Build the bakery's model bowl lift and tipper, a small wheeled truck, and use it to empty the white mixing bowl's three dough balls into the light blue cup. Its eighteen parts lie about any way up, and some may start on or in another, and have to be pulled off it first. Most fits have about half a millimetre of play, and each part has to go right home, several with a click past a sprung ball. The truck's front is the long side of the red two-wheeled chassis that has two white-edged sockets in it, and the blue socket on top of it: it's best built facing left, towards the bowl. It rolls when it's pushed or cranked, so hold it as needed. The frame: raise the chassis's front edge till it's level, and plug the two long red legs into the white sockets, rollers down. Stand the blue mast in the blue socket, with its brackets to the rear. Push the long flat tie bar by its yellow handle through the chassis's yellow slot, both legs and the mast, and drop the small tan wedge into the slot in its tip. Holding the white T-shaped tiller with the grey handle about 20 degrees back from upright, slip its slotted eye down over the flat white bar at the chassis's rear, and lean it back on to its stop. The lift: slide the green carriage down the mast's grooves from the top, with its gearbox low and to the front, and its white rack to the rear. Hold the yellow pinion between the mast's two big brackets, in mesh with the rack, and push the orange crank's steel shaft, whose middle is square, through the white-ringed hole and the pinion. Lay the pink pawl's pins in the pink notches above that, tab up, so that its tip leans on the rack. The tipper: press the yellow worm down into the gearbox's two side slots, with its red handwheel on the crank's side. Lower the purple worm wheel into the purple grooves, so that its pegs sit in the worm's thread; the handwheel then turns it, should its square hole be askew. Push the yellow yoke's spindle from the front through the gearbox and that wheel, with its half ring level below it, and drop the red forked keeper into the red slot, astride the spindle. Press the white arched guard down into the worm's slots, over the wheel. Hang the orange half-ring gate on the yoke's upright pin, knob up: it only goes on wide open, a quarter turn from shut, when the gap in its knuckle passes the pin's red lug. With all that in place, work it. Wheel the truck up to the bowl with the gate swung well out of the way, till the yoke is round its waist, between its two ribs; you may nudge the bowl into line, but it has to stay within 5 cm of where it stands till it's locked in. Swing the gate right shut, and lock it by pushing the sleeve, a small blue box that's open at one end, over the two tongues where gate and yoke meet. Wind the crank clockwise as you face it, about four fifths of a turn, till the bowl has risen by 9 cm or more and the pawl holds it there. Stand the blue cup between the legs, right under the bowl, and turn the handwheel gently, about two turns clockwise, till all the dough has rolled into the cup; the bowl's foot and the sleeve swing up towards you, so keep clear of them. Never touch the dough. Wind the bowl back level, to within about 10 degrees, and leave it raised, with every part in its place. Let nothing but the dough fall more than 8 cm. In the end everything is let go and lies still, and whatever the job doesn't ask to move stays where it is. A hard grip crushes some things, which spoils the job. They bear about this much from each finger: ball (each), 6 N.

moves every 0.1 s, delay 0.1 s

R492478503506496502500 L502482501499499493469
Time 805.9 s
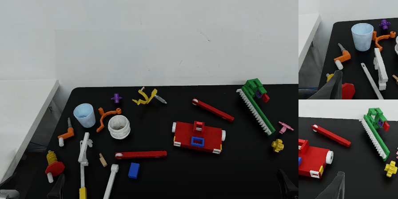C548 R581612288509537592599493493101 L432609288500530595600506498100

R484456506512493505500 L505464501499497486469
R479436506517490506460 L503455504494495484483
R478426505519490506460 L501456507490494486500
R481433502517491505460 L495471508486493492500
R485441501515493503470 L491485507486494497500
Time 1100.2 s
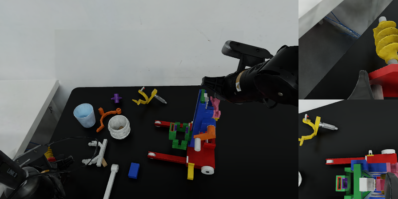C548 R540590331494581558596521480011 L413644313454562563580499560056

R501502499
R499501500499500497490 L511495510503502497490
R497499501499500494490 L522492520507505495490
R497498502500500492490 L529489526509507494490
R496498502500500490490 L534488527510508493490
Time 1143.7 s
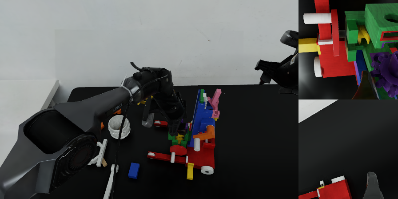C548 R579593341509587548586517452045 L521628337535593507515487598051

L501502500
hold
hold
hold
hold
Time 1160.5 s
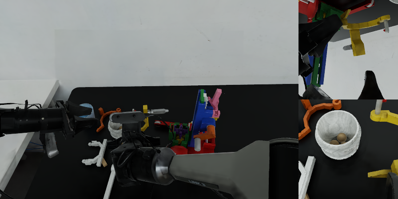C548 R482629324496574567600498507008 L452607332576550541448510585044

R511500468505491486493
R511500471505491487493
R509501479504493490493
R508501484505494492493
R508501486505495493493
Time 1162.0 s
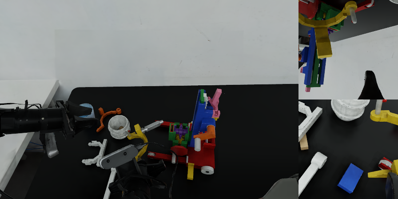C548 R485629304496568573592474529008 L452607332576550541448510585044

R505501501
R505501501
R505501500
R504501500
R502500500
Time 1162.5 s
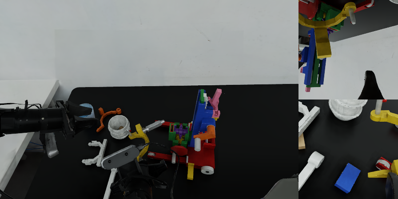C548 R486629304497567574592473529008 L452607332576550541448510585044

hold
hold
hold
L514503495498505499500
L528507490496510498500
L529507490496510497500
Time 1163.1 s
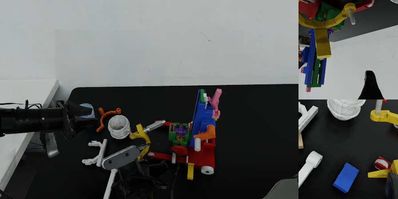C548 R486629304497567574592473528008 L453607332577550540449510585044

L531510488495511497500
L529512487494511497500
L529512487494511498500
L520510491496508498500
L516509492496507499500
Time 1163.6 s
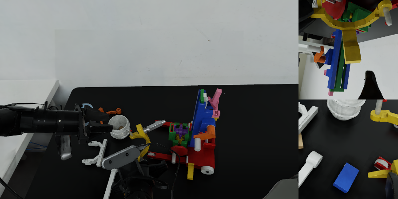C548 R486629304497567574592473528008 L465610327583549526462515591044

L514508492496506499500
L514508492496506499500
L513508492496506499500
L511507493497505500500
L510507494497505500500
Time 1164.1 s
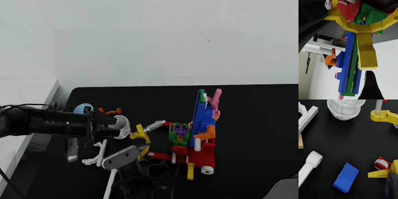C548 R486629304497567574592473528008 L470612325585549519468518593044

L510507494497505500500
L510507494497505500500
L508506495497504500500
L505505496497503500500
L503504498498502500500
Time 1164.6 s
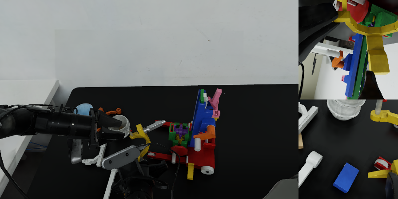C548 R486629304497567574592473528008 L473613323586549515472520594044

L502504498
L502504498
L502504499
L502503499
L501502500
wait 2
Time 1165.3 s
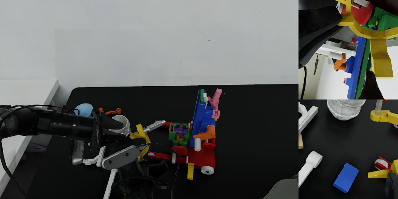C548 R486629304497567574592473528008 L474614322586549513474522594044

hold
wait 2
L510504501
L518507501499501499500
L522508503
L518508505
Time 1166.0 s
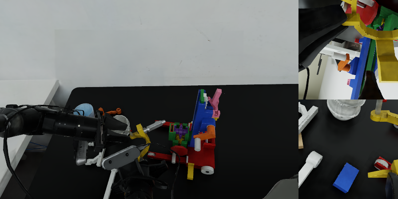C548 R486629304497567574592473528008 L478615321587548510476523594044

L514507507
L510507507
L508507507
L507506506
L507506506
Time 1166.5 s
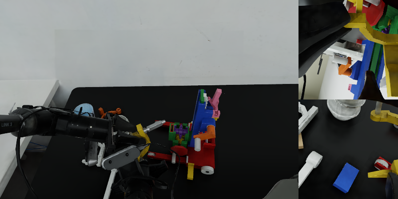C548 R486629304497567574592473528008 L484617322587548509477525594044

L504504506
L504505506
L504505506
L503504506
L501502506
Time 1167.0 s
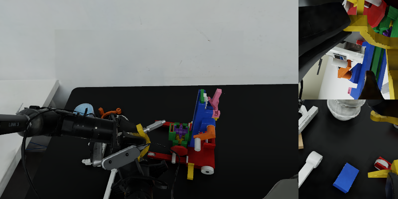C548 R486629304497567574592473528008 L487619322587548509477525594044

L499501505
L499501505
L499501505
L499501505
L499501504
L499501502
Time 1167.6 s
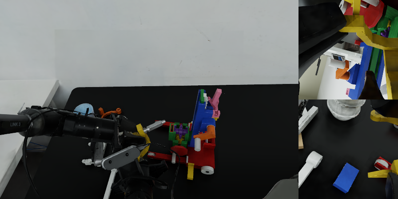C548 R486629304497567574592473528008 L487619323587549511475524594044

hold
hold
hold
hold
L500500500500501500460
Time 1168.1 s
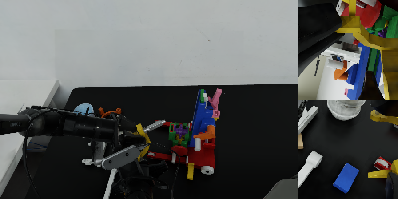C548 R486629304497567574592473528008 L487619323587549511475523594044

L500500500500501500460
L500500500500500500471
L500500498500501500477
L500500498500501500477
L500500498500501500477
L500499499
L500500499
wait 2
R500501500500500500515
R500501500500500500515
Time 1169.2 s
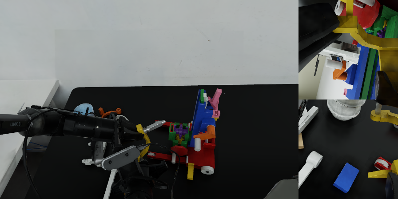C548 R486629304497567574592473528009 L487619324586549512474522594024

R500500500500500500511
L501498500
L501497501
L501498501
L501498501
R501494492 L501498501
R501488484 L501498501
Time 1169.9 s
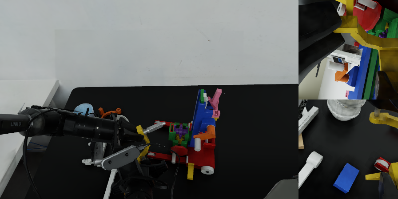C548 R486629304497567574592473528021 L487620323586550511476523594024

R501483478
R502483475
R510471472495501501500
R517459469491501502500
R529452473487504504531
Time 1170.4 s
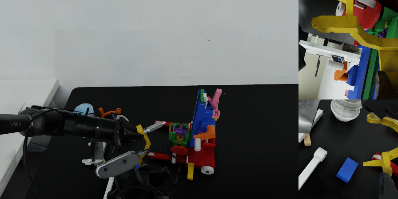C548 R487619296496567574592475529021 L487620323586549511475523594024

R538453477485506506531
R545461487486510508517
R548469495487513509500
R548481505490516509500
R546488510491517509500
